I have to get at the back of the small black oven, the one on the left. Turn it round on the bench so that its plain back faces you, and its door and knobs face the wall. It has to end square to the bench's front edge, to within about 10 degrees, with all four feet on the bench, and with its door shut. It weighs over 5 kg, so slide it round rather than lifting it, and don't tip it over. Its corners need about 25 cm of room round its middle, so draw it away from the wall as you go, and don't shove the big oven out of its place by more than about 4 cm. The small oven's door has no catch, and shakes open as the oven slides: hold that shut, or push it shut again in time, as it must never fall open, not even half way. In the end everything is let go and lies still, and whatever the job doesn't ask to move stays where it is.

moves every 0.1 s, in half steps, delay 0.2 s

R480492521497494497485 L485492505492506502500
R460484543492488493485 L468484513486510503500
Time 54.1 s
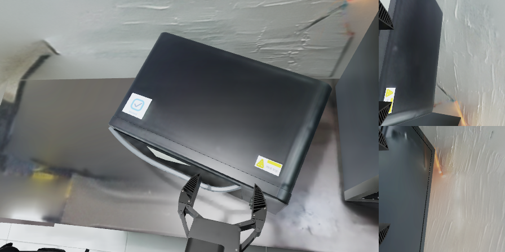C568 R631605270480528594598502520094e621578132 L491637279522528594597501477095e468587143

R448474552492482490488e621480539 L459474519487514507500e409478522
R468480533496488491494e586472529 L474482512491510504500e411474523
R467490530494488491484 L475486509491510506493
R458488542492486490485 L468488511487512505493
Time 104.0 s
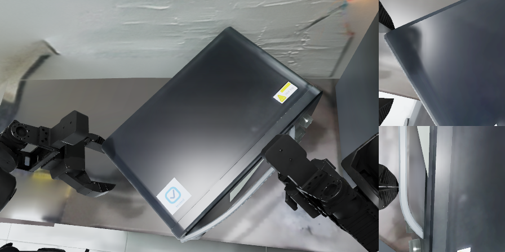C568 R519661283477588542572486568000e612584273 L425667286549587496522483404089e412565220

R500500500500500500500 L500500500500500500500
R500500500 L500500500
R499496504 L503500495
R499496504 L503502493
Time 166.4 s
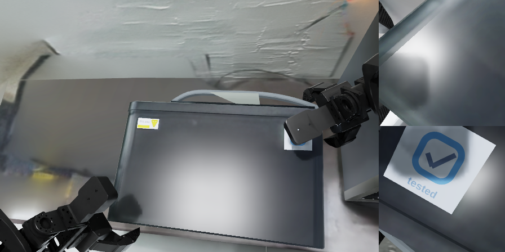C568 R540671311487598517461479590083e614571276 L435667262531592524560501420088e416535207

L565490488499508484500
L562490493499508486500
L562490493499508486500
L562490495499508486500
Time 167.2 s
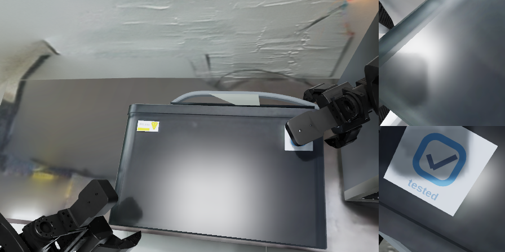C568 R540671311487598517460479589083e615571276 L435667261531592523561500420088e416534206

L506498499
L505498497
L507498494
L507500494
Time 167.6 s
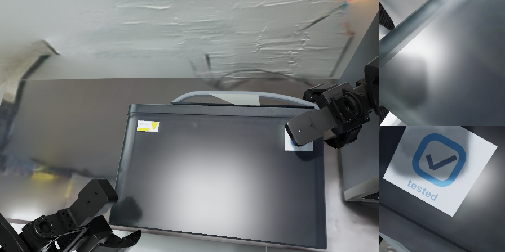C568 R540671311487598517460479589083e615572276 L435667261531592524561500420085e416534206

L509500494
L509500494
L509500494
L507500496
L507500496
L507500496
L507500496
R497496495 L503500493
R496492491500498500500 L498500490
R493492487 L496500489
R493492487 L494502489
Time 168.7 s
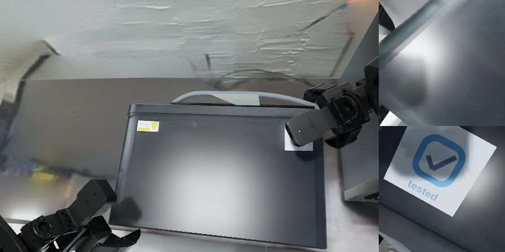C568 R540670311488598517459479589083e615571276 L435666261532592524560500420084e416534206

R492494490500498502500 L492502490
R492492491 L490502490
R494492489498496502500 L487504488
R492492490e507508496 L487504488
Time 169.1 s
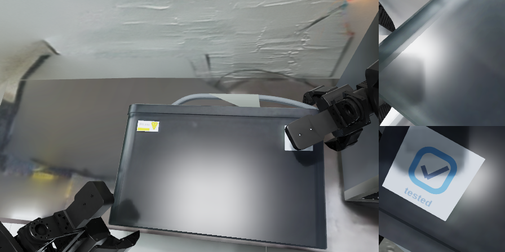C568 R539669309487598518459479589083e616571276 L435666260533591524560500420084e416534206

R494496493e503510497 L488502492
R496500493 L490502494
R499502494 L491502496
R499502494 L491502496
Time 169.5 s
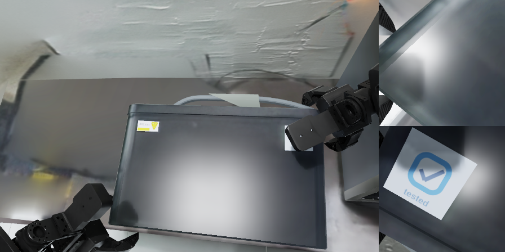C568 R538668309486598517458478588083e616572275 L434666259533591524560499420084e416534206

R497502495 L491502496
R497502495 L491502496
R499502496 L495502497
R499502496
R499502496
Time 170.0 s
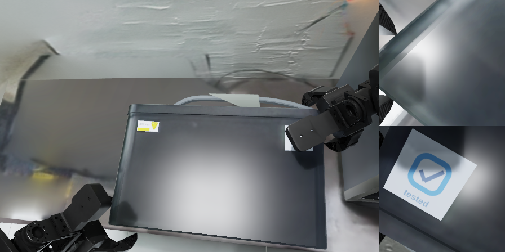C568 R538668309486598517458478588083e616571275 L433666259532592524560499420084e417533206

R499502496
hold
R501488522 L498470500
R504474548 L498440500
R506474548 L501452504
R507444531506502499500 L506450507
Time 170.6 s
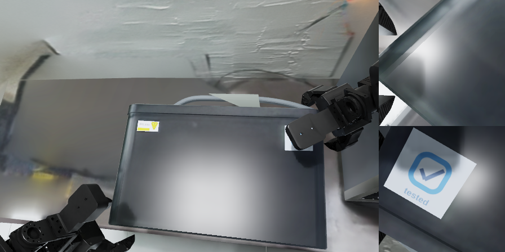C568 R538665312485598515457480588083e617569276 L432660258531592523560499420084e419528204

R503410512 L507432505
R499388516 L498420509
R499390515 L497424507
R488416501 L485444507e524476468
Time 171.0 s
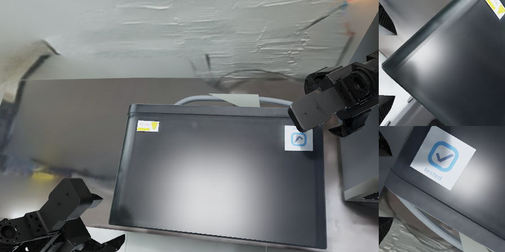C568 R539652313486598515457480588083e618562276 L432648258532592523560499420084e424521200

R480442492 L479466507e511494475
R478462484 L477478507
R482466492 L480482504
R487474497 L489486504
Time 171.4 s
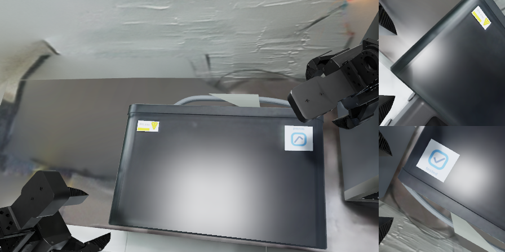C568 R535639310486598516457480588083e617555276 L429640259532592523560499420084e428516196

R489480498e494504501 L489488504
R491484498e494506501 L491490506
R491488496 L491490506
R493490497 L493492506
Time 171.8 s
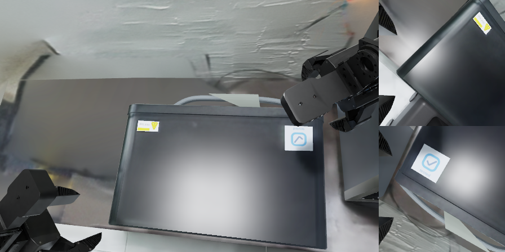C568 R533636308486598516457479588083e616554276 L426638259532592523560499420084e428515195

R492490500 L493492504
R492488500 L495494503
R494488499 L495494503
R497490503 L495494503
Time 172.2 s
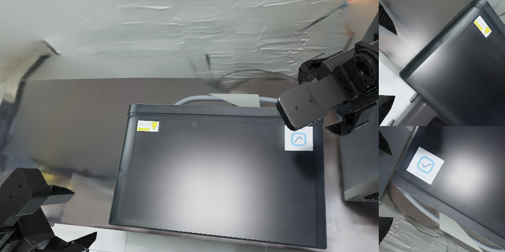C568 R531634306486598516457480588083e614555277 L425637259532592523560499420084e429515195

R497492507 L499496504
R500494508 L501498504
R502494508
R502494508
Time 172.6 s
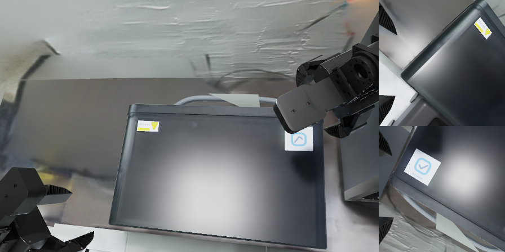C568 R531634305486598516457480588083e614554277 L424636259532592523560499420084e429515195

R502494510
R502496508
R501498506
hold
hold
